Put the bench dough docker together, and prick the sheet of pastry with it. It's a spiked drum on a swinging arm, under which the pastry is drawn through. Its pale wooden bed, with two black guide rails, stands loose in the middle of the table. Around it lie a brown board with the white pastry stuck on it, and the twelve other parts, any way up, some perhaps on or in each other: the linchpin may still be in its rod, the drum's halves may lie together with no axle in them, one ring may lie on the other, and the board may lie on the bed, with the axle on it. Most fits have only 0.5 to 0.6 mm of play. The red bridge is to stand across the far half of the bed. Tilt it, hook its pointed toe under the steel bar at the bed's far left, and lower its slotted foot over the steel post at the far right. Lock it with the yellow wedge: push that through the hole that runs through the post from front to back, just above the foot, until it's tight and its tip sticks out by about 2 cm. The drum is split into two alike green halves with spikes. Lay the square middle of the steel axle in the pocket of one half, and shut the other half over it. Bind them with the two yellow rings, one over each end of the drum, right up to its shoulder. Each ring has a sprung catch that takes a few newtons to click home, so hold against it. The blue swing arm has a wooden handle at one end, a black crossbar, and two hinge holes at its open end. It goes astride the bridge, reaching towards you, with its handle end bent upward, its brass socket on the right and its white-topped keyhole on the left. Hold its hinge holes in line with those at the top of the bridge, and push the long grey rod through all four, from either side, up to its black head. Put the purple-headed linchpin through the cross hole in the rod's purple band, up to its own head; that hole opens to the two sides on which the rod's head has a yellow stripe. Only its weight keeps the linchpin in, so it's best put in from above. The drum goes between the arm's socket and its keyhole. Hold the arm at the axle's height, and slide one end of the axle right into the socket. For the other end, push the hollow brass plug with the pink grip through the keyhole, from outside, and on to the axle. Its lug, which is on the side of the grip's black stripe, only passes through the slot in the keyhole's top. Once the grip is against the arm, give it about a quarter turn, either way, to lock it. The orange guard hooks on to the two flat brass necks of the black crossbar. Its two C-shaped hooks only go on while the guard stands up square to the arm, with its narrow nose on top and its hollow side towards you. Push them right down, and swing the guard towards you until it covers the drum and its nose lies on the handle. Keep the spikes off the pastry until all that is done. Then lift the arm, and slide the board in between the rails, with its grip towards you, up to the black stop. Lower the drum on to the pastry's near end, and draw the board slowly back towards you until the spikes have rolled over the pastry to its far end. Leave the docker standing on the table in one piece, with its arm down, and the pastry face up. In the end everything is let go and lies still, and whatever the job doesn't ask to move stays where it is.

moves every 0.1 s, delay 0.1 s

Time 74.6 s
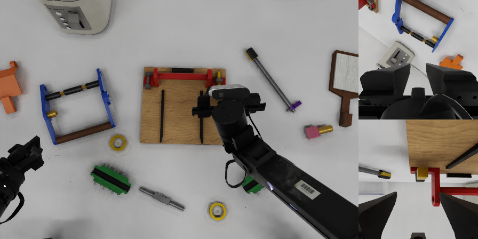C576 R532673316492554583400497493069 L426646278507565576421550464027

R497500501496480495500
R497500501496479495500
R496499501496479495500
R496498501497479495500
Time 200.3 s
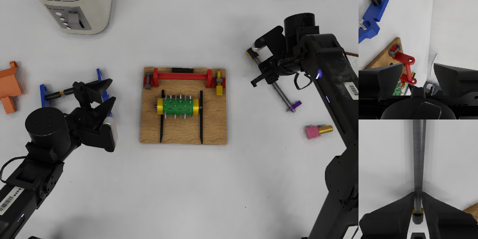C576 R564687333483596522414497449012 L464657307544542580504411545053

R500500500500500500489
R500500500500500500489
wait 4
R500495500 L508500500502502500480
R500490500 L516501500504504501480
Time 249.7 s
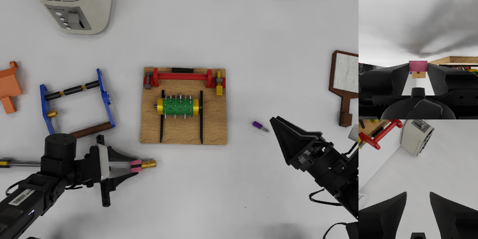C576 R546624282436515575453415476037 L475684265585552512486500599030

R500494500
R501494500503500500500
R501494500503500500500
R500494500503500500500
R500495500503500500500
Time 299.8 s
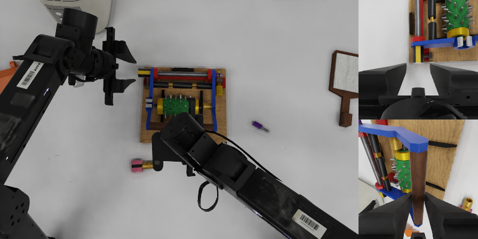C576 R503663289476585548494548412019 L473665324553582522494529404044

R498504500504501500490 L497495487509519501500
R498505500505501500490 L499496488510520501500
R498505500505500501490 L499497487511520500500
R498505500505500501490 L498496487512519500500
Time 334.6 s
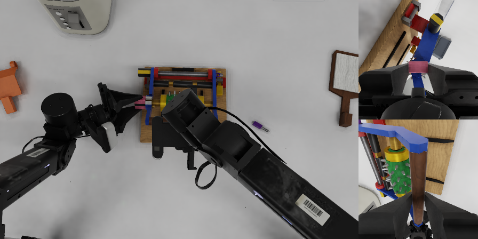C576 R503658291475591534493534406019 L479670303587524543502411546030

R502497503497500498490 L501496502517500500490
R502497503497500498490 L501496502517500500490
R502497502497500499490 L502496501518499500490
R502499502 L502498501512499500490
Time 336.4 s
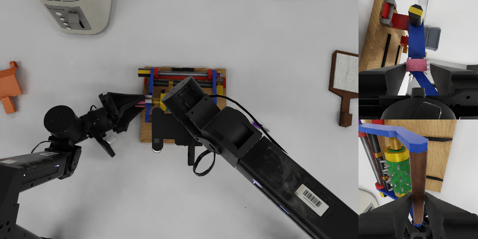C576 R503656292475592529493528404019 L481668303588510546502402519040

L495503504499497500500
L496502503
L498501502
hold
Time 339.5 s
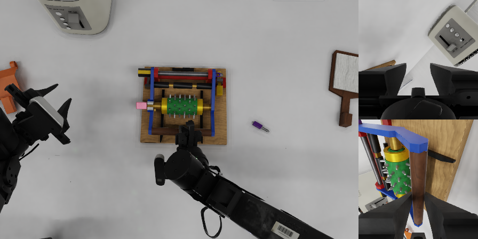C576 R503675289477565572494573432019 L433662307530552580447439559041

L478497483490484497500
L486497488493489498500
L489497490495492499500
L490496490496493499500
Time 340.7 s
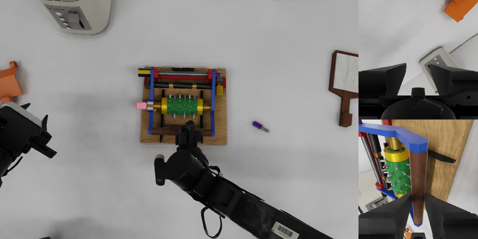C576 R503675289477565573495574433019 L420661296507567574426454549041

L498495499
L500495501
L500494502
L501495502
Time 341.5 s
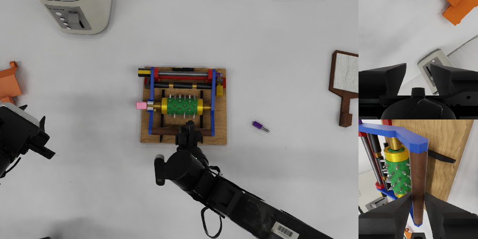C576 R503675289477565573495574433019 L420660295506568573425454548041

hold
R500500500500500500514
R500500500500500500512
R500501500500500500509
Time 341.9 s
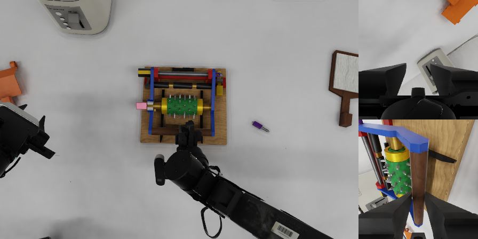C576 R503674289477564574494574434025 L420660295506568573425454548041

R500504496
R500504497
R500503497
R500503497
R500502498
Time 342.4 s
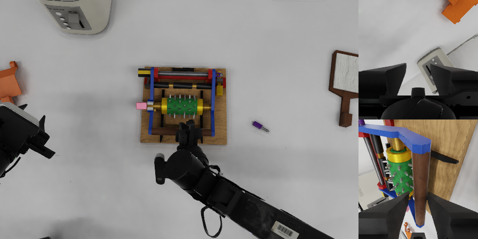C576 R504674289477564574494574434030 L420660296506567574425454548041

hold
hold
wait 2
R501496496
R502493492
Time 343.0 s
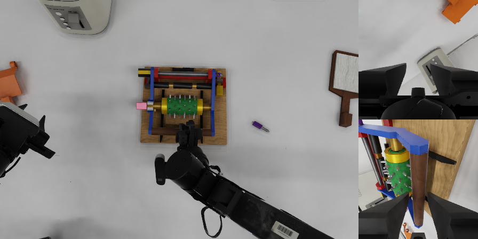C576 R504675289478565573495574433030 L420660296506567574425454548041

R506487485
R510483480
R520483482496504498500
R528486487492507497500
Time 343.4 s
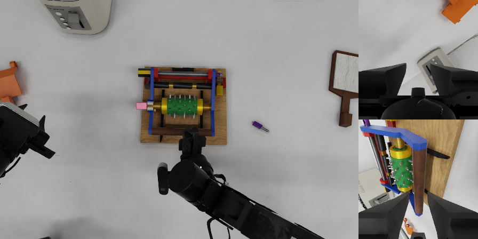C576 R506670283477565572495573432030 L420660296506567574425454548041

R536491491488510496500
R539494494485511496500
R527498496489507497500
R526501495489508497500
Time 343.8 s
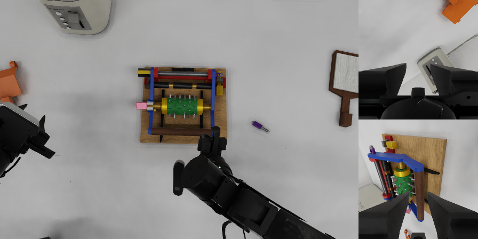C576 R518665280488576564489563423030 L420660296506567574425454548041

R530502495486509497500
R535502496484512496500
R533504496484512496500
R529506498483511495500
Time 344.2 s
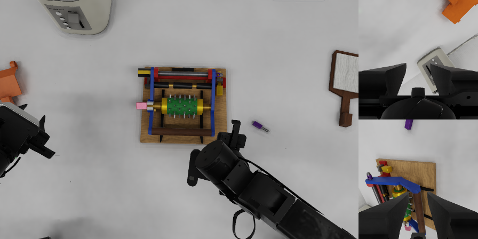C576 R529666280498586551481550415030 L420660296506567574425454548041

R527506500483511495500
R524505503483511496500
R523505506483511496500
R521505509483511496500
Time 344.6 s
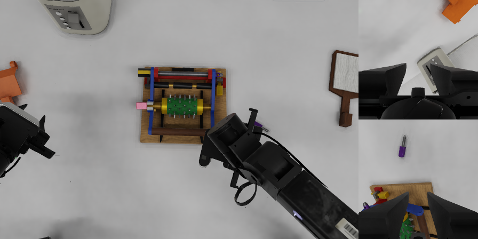C576 R539668282509595531469533411030 L420660296506567574425454548041

R520506511483511495500
R519508514483511495500
R517509514483510496500
R512506508488507497500
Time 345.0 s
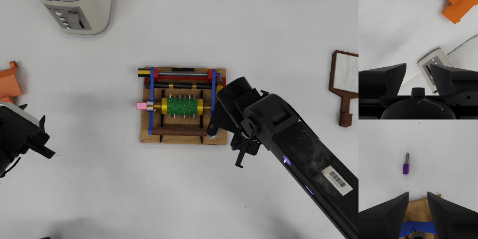C576 R546670289517598509457516411030 L420660296506567574425454548041

R509506505490505498500
R508506506491504498500
R508508506492504498500
R508506504493504498500
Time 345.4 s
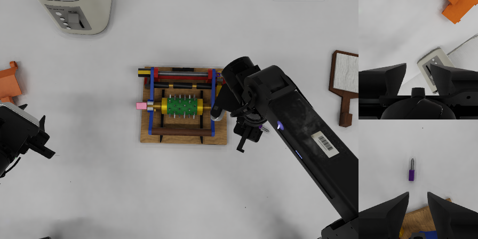C576 R549673293519598497450507414030 L420660296506567574425454548041

R506504503494503498500
R504503501495502499500
R504503500495501499500
R504503501495502499500
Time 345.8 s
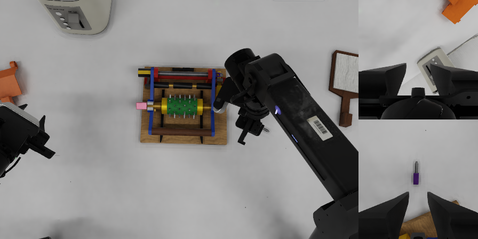C576 R551675296520597491447503415030 L420660296506567574425454548041

R505504501495502498500
R505504501495502499500
R503502499496501499500
R502501498497500499500
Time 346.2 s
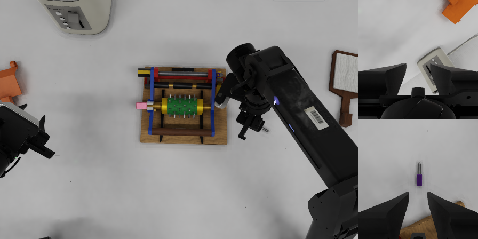C576 R553676297521597487444501417030 L420660296506567574425454548041

R501500497
R501501497
R501501497
R501500497
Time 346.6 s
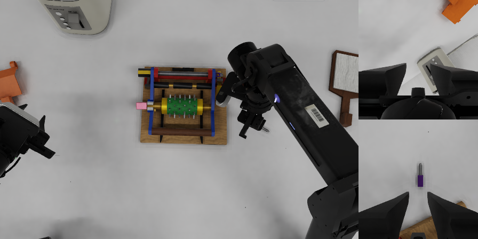C576 R553676297521597486444500417030 L420660296506567574425454548041

R501500497
hold
hold
hold
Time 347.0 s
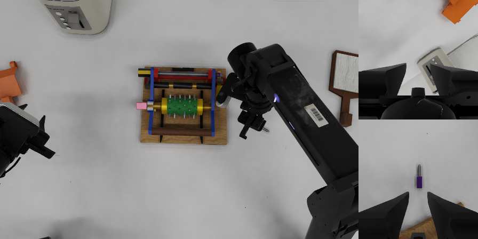C576 R553676297521596485444499417030 L420660296506567574425454548041

R502507499
R503513498
R503516500
R503514502
R502511502
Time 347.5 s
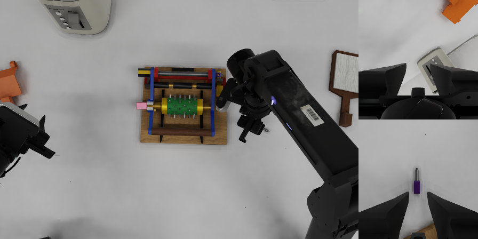C576 R554681295522596483444498417030 L420660296506567574425454548041

R502508502
R502506502
R502506502
R502506502
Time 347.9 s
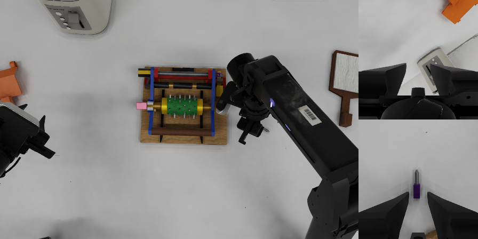C576 R555685295522596483444498417030 L420660296506567574425454548041

R502506502
R502505502
R501502502
R501500502
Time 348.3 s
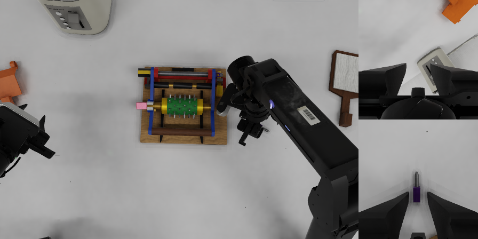C576 R555687295522596483444498417030 L420660296506567574425454548041

R501500502
R501500502
R501500502
R501500502
R501500502
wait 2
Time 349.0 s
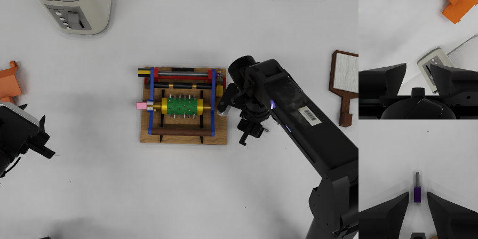C576 R555687295521596484444499417030 L420660296506567574425454548041

hold
R500500501500501500470
R500500501500501500470
R500500500500500500485
R499500500500500500490
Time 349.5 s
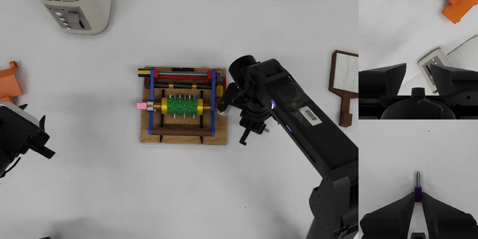C576 R555687295521596484444499417010 L420660296506567574425454548041

R499500500500500500491
R500500500500500500491
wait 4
R500495500 L497500502500498499540
R500490500 L494501504499495497540
R500479499 L487502508498490494532
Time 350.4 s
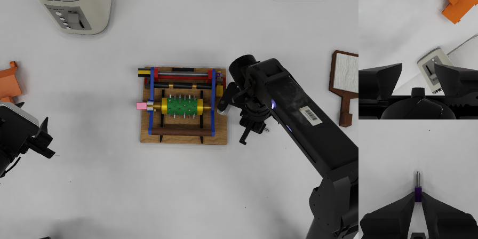C576 R555687296521597485444499417010 L420660296506568574425455548065

R500470498 L481504512497486492513
R497463499500500504491 L478504513498483491500
R495462499499500507491 L478505513498482490500
R495475497498500506491 L485502509499488493500
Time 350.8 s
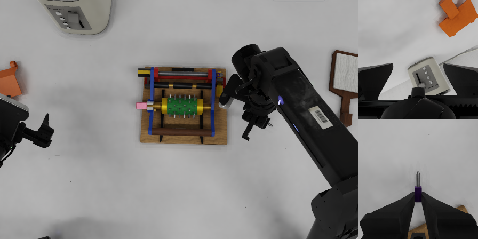C576 R554676297519597486444499417010 L414662300501571571414465536087

R490488499499499510491 L484503509499488494500
R483494503500498515491 L480505511498485492500
R477496510503497520491 L475507512498482491500
R475500514504497522491 L475508511499481490500
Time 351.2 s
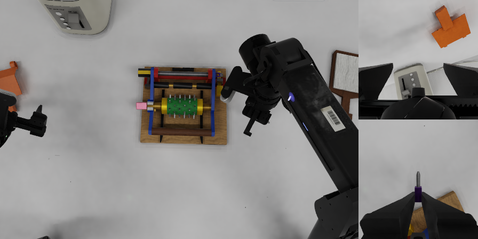C576 R550671298505599486445491417010 L407665305497573569406475522087

R474501515505496523491 L475509511499481491500
R475500515505495523491 L474510511499481491500
R475496515507495522491 L473510511499481491500
R476493516508495522491 L474511510499481491500
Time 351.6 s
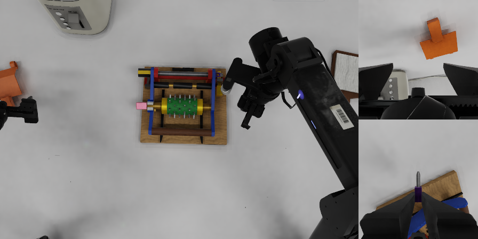C576 R543672304479597492452482414010 L398669309490575565401487500087

R477490516508494522491 L474512509500481491500
R478489516509493522491 L475512507500481492500
R480487515510493521491 L480509505500485494500
R481484515511493521490 L484506504500489496500
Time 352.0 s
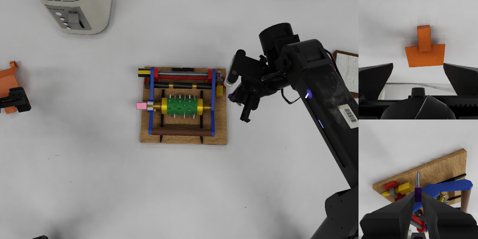C576 R536670310455589499462480410011 L390674313485578561402498479087

R482481514511492521490 L490503503500494498500
R483480513512492520490 L494501501500497500500
R485479511512492520490 L497499500
R487477511513492520490 L497499500
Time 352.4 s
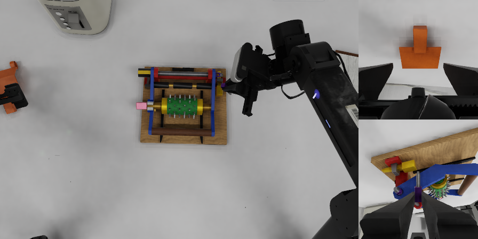C576 R530665315435576506474485405011 L387675313484578560404501473087

R490476510514491519490 L497499500
R491475508514491518490 L497500500
R492474506515491518490 L497499500
R493473505515491518490 L498499500
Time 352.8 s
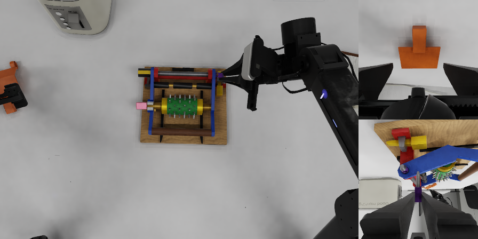C576 R528659319419558510485496401011 L387675313483578560404501472087

R496472503516491518490
R498473501516491517490
R499486500515491516490
R499500500514492514490
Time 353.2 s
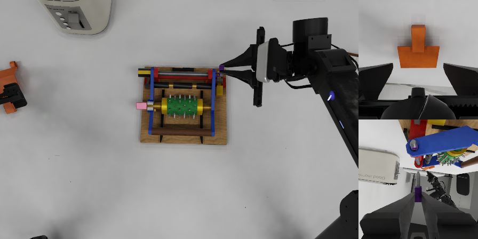C576 R527651320409539510494512401011 L387674313483578560404500472087

R500509501510494510490
R500510502506496506490
R499508500503498503490
R499507499502498503490
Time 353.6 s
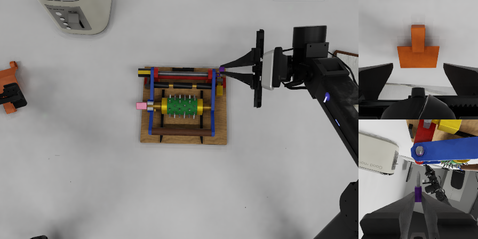C576 R527655321405529509497522402011 L387674313483578560404500472087

R499506500502498503490
R499506500501498502490
R500505500
R500505500
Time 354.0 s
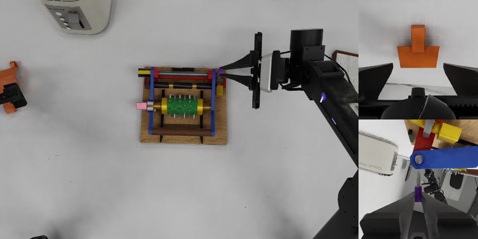C576 R527658321404528508498523403011 L387674313483578560404500472087

R500504501
hold
hold
R499497499
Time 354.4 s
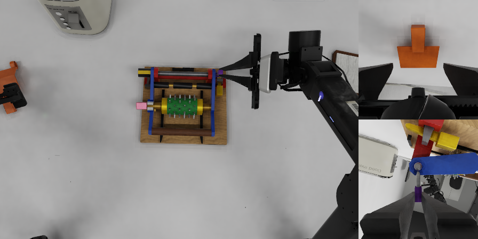C576 R527660321404528508498523403011 L387674313483578560404500472087

R499497499
R499498499
hold
hold
